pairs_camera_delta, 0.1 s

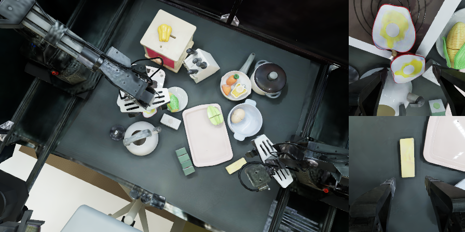R 256 156 633, -31 31 90, -48 -87 14, 43. L -87 -21 669, 0 16 99, 97 -23 4, 66. Camera 721, 0 -16 -99

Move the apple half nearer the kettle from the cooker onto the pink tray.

R: position x=+0 y=+0 z=+0 grip=-1 | L: position x=-6 y=+1 z=+8 rotation rx=+0.5 ry=-0.4 rz=+0.7 grip=+1
